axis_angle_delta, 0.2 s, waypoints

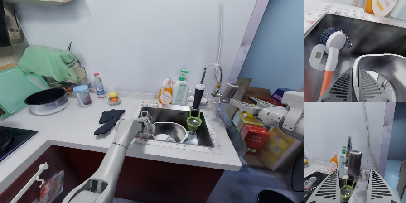R 522 -384 259, 96 21 -17, 21 -98 0, 89. L 689 23 -86, 68 -24 -69, -16 -97 17, 16. Base. Camera 44 28 554, 84 0 -54, 0 -100 1

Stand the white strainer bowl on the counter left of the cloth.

right position: 0.0 0.0 0.0; gripper: 9.0
left position: -0.1 0.2 0.7; rotation: 0.54 0.84 0.10 0.4; gripper: 0.0
base: 0.0 0.0 0.0
